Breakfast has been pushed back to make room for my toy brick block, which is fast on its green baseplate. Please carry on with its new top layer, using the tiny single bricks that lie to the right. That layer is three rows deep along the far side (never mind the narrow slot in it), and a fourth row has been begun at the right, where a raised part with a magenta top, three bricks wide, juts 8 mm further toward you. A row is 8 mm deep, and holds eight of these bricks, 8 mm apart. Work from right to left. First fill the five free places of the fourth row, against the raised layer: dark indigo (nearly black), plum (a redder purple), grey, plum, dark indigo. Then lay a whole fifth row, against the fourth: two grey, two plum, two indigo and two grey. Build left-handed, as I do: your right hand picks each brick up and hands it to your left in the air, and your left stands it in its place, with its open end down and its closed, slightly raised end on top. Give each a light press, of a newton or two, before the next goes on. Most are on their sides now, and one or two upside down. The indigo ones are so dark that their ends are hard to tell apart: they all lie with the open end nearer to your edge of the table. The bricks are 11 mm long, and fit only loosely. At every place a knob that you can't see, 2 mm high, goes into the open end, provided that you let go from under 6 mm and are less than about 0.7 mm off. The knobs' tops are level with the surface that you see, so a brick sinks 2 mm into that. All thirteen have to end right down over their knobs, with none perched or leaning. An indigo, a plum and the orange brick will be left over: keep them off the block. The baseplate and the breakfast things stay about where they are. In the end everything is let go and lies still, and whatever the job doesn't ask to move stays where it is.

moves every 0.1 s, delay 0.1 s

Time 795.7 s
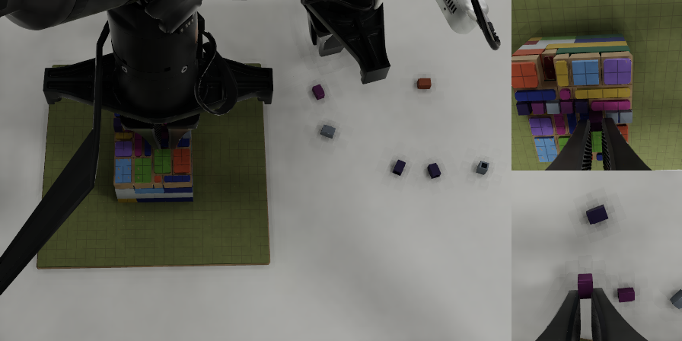C566 R526662352499600500530500405006 L491656325500600497600500504006

hold
hold
L499500501
L498500501
hold
hold
L498500501
hold
hold
hold
hold
hold
hold
L499500500
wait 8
L499500500500500500514
L499500500500500500508
hold
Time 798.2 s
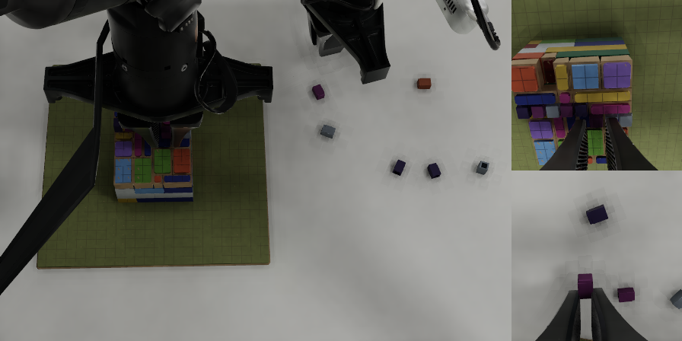C566 R526662352499600500530500405006 L490656325500600497600500504013

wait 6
L500497500
L500495500
L495492497
L490490495
L487491494
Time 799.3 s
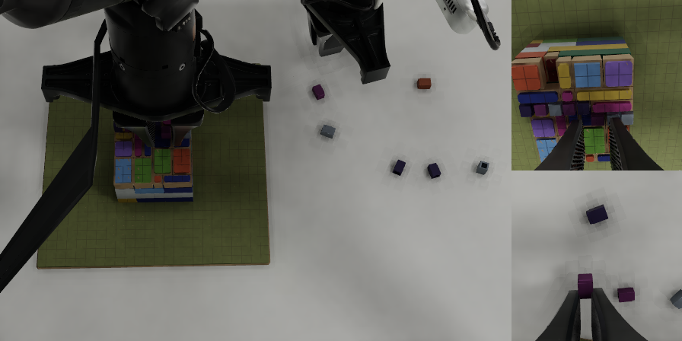C566 R526662352499600500530500405006 L490655325500600498600500504014

L487494494
L493499497
L498502500
L502503503
L503504503
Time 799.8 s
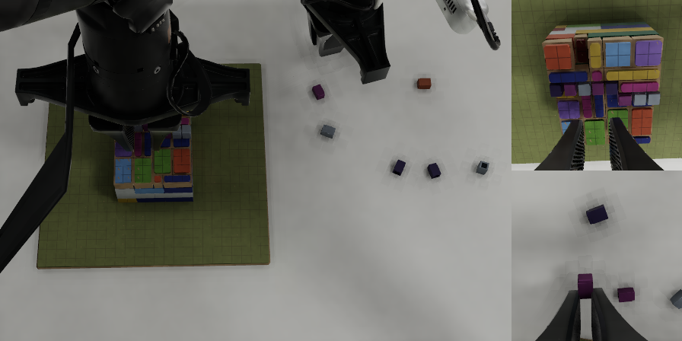C566 R526662352499600500530500405006 L486654323500600497600500504014

L503505503
L503505503
L503504503
L503502503
L503501503
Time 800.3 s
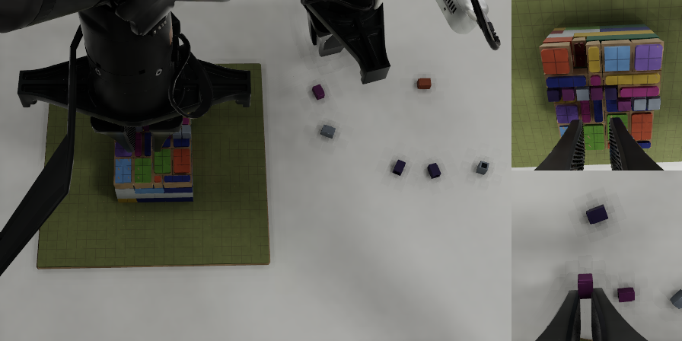C566 R526662352499600500530500405006 L486655323500600497600500504014

L503501503
L503501503
L502501502
hold
hold
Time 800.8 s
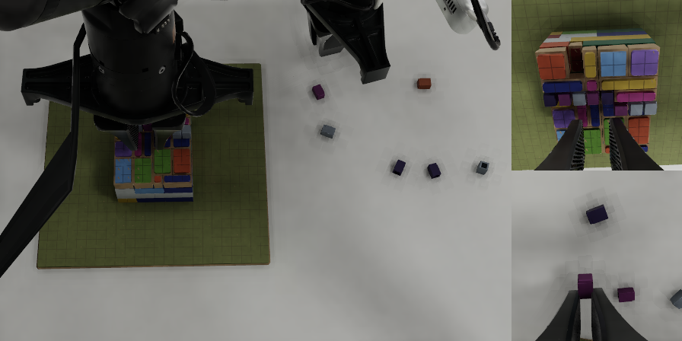C566 R526662352499600500530500405006 L487655324500600497600500504014

hold
L501501501
L502502502
L503503502
L503503501
L502503500
L501503500
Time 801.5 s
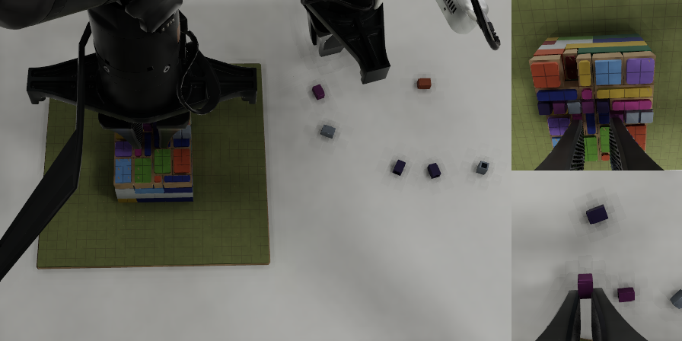C566 R526662352499600500530500405006 L488656325500600497600500504014

L500504500
L500506500
L500506500
L499505499
L499505499
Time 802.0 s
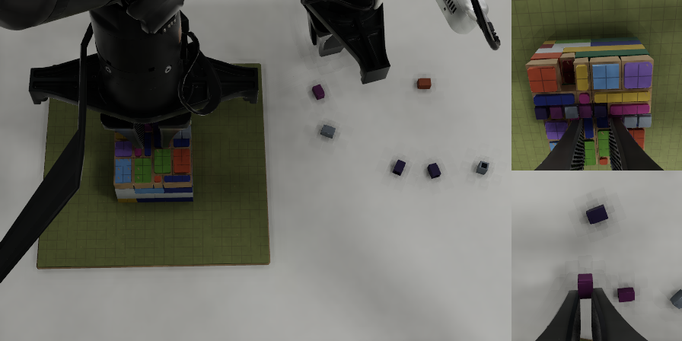C566 R526662352499600500530500405006 L488656325500600498600500504014

L499505499
L499503499
L499501499
L499497498
L499494499
R501496501502496500500 L500483496496503497500
R502492503504492500500 L501472493493507493500
R503491505508486499500 L506467488489514485500
R505492506511481498500 L510466485487519478500
R506494508513476497500 L516469486489523470500
R507495509515473496500 L521470489492524465500
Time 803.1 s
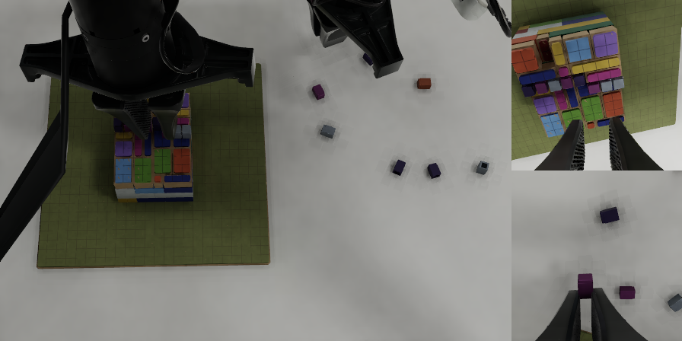C566 R526658353498600507542507410006 L490649323516598486598482490014

R505495509517469495500 L525471495498522463500
R504495508518466494500 L526474497502520463500
R500494506519462494500 L527485497505515469500
R498493505519460493500 L529494497507511474500
R495492501520458493500 L522501497505506484500
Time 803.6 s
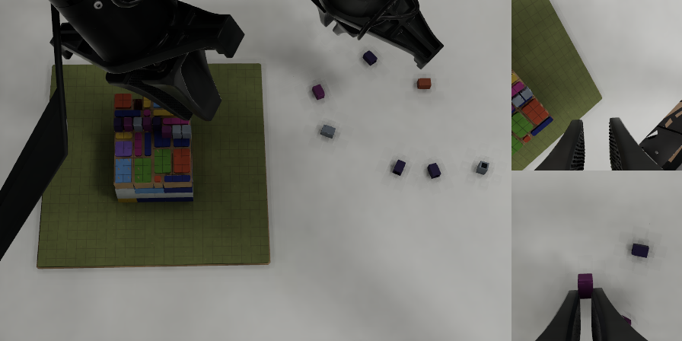C566 R527656355495596527576521438006 L499641324554581477574441467014

R492491498520457493500 L514504497502503492500
R489491493521455493500 L507503496500501497500
R486491489521455493500 L505501493
R483491484521455493500 L505500492
R480491480521455493500 L505500492
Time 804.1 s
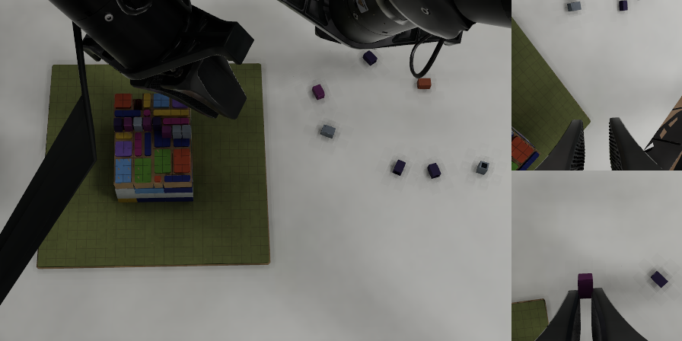C566 R524653353481588544597524495006 L503643325561577480567436463014

R479492474520456494500 L504500492
R478492470520456495500 L503500493
R478492466519458496500 L503499493
R478492464519460497500 L503499493
R479493463518463499500 L503499494
